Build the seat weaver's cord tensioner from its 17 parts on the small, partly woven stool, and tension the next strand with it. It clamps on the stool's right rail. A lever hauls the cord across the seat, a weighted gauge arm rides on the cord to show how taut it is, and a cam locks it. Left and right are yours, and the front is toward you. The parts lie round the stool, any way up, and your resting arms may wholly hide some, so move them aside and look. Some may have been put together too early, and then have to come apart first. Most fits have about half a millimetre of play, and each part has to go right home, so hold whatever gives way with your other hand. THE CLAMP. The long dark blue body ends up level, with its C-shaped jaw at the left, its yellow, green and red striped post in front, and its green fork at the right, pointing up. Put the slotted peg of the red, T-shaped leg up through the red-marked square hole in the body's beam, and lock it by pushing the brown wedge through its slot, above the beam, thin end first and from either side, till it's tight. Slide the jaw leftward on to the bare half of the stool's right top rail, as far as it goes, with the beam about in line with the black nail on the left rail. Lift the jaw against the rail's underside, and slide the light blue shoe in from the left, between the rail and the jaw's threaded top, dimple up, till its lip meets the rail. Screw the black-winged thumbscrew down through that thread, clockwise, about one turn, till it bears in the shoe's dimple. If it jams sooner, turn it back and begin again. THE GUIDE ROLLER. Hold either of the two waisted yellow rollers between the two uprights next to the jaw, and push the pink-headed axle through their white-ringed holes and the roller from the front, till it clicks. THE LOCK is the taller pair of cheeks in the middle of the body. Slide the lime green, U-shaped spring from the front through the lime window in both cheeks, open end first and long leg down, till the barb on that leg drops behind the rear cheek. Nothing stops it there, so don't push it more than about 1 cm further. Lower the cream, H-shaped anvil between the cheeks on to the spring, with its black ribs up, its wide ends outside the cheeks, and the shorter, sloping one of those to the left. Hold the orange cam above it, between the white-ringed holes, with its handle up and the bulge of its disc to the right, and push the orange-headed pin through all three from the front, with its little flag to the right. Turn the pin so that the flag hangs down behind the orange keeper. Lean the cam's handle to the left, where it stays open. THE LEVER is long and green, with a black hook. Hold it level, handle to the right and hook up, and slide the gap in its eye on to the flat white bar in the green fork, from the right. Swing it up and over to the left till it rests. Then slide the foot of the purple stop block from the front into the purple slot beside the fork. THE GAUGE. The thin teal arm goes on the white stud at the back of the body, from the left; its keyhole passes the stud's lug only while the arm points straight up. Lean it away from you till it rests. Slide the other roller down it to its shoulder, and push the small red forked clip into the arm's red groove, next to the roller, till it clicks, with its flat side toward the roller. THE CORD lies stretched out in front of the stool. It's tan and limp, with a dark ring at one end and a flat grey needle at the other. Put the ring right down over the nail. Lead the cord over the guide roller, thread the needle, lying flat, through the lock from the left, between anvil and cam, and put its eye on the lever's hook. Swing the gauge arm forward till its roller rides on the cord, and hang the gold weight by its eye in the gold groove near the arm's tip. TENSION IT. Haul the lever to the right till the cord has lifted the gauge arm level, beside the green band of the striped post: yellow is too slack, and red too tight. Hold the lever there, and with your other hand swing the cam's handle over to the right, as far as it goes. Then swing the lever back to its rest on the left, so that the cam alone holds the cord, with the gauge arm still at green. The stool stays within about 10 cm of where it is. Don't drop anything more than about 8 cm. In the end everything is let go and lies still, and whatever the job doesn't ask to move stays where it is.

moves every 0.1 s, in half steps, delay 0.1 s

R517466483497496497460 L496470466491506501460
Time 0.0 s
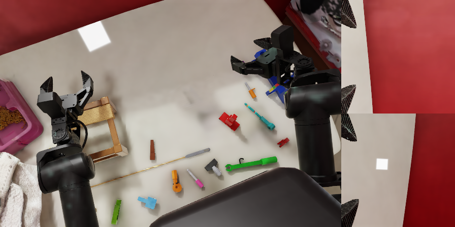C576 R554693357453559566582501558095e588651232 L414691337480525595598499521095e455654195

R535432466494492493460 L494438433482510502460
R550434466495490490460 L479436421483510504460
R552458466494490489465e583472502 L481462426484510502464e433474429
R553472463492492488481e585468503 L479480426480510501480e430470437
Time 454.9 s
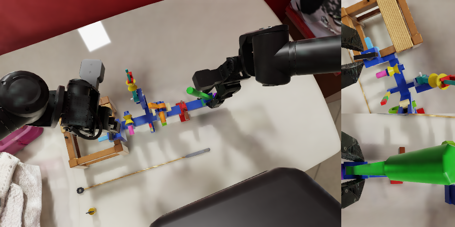C576 R529715317472596491469500595030e605596298 L453684284501600500600499495020e402586234

R492500516
R495500513
R496502509
R496502509
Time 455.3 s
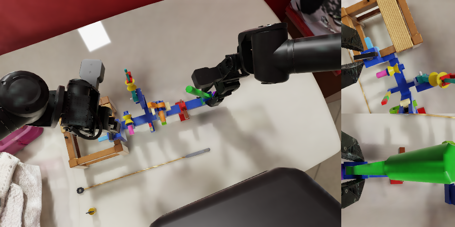C576 R529715318472596490468500595030e604596299 L453684284501600500600499495020e402586234

R496500509
R496500509
R496502509
R496502509
R496500509
R496500509
R497502507
R497502507
R496500509
R496500509
R496502511503498499490
R492502514503496499490
R493502512
R496502509
R497500507
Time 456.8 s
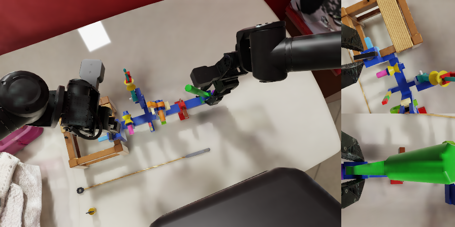C576 R528715319473596490466500594030e603596299 L453684284501600500600499495020e402586234

R497500507
R497502507
R498502506
R498500506
R498500506
R498502506
R497502507
R497500507
R498500506
R498502506
R498502506 L500514500497492501500
R498500506 L497524501497486501500
R498500506 L497524497499488502500
R498502506 L499520497
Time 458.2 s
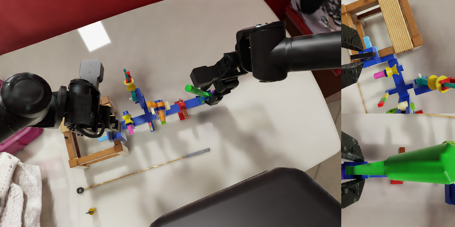C576 R528715320473596490466500594030e603596299 L453687285500600500600500501020e402587234

R498502506 L500516496
R498500506 L499516497
R498500506 L500516500
R498502506 L501516498
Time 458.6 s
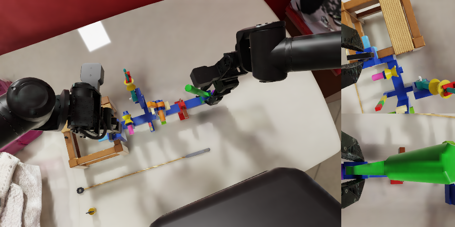C576 R528715320473596490466500594030e603596299 L453691284500600500600500502020e402589234

R498502506 L501516498
R498500506 L501510498
R498500506 L500502500498534499500
R498502506 L500500500498568499500
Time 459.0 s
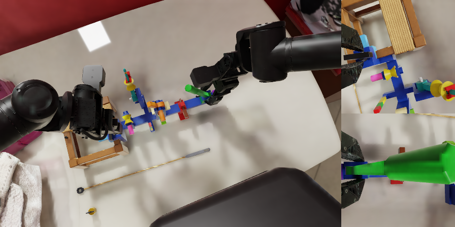C576 R528715320473596490466500594030e603596299 L453694283500600499600499492020e404589236

R498502506 L498494506500578500500
R498500506 L500492506502576501500
R498500506 L500492506502576501500e518476526
R498500506 L500492506502578501500e513468522
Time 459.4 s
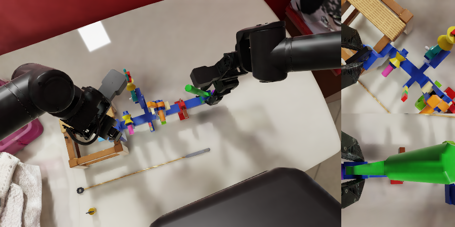C576 R528715320473596490466500594030e603596299 L453694284501600499580498440022e408587242

R498500506 L500492506501546503500
R498500506 L500492504501514503500
R499500504 L500494504
R499500504 L500494504502500501507
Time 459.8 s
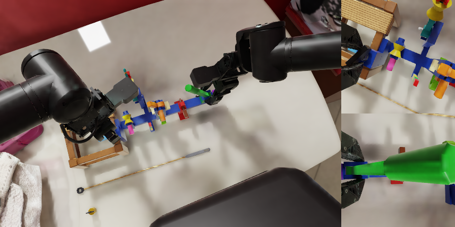C576 R528715320473596490466500594030e603596299 L453694284500600499566499425023e409585244

R499500504 L500494504
R499500504 L500494504
R499500504 L500494504
R499500504 L499494504
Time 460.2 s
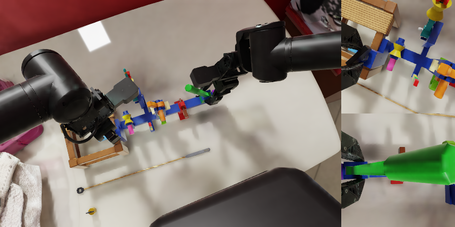C576 R528715320473596490466500594030e603596299 L453694284499600499566499425024e409584244

R499500504 L499496504
R499500504 L499498502
L499498502
hold
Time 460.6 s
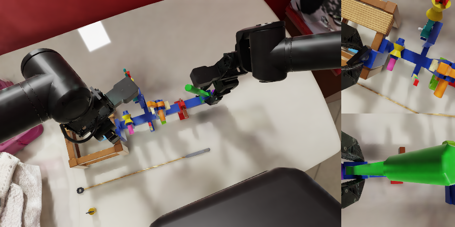C576 R528715320473596491466500594030e603596299 L453693284499600499566500425024e409584244

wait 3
L499502502500528500500
L499502502500556500500
L500500500502540501500
L500500500502512501500
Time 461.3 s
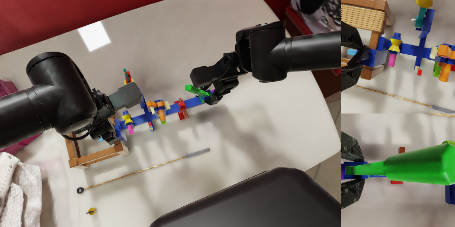C576 R528715320473596491466500594030e603596299 L453693284500600499549499413026e409582244

hold
hold
hold
L500488500500486500514
L500474500500470500506
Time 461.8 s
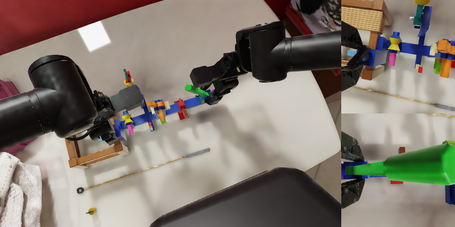C576 R528715320473596491466499594030e603596299 L453692284500600500549500413028e408581244

L500460500500462500500
L498458493498460499500
L500474496498476499500e500478500
L497496497497494501500e503478503
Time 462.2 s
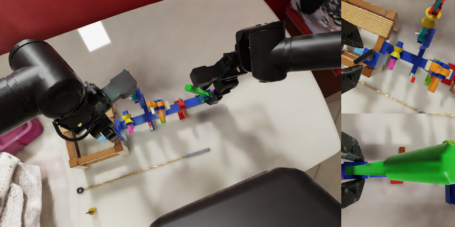C576 R528715320473596491466499594030e603596299 L453684285500600501568500426032e408581243

L495504492
L497506490
L497506490
L500506489
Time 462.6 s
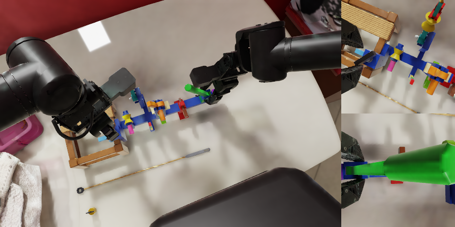C576 R528715320473596491466499594030e603596299 L453684285500600501568501427032e408579243

L498504493
L500502496
L500502496
L501502496
hold
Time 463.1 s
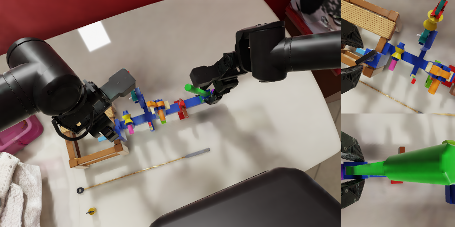C576 R528715320473596491466499594030e603596299 L453684285499600500568500427032e408579243

hold
hold
R500500500500500500515
R500500500500500500515
R500500500500500500513
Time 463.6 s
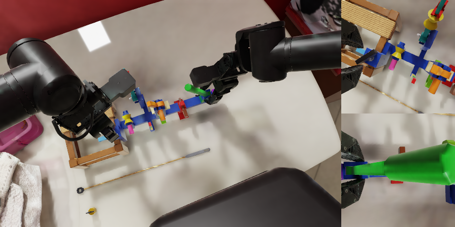C576 R528715321473596491466499594034e603596299 L453684284499600500568500427032e408579243

R499500497499500502506
hold
hold
hold
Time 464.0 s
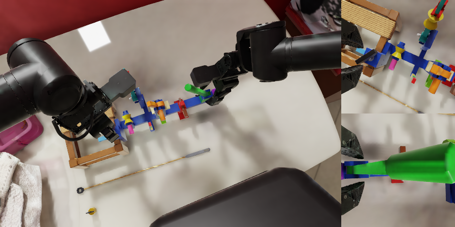C576 R528715321472596491466499594043e604595299 L453684284499600500568500427032e408579243

hold
R504480500
R512462502499500497500
R513440509
R511428511
R507452509
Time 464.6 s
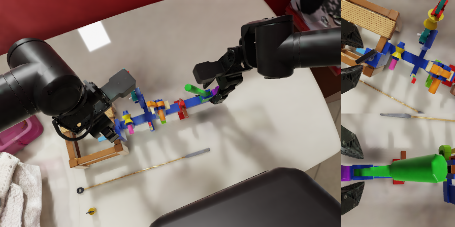C576 R531705320474596490466500594043e607592299 L453684284499600500568500427032e408579243

R501480509
R500496500
hold
hold
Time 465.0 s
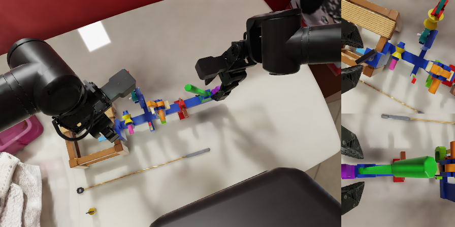C576 R531703321473596491466500594043e609589298 L453684284499600500568500427032e408578243

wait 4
R521464502500512504500 L487460484497506501506
R540426502502522507500 L476418467496512505506
R551430511503526508500 L464426465499516508505
R550450511503524508500 L461458457499516508500e484438468
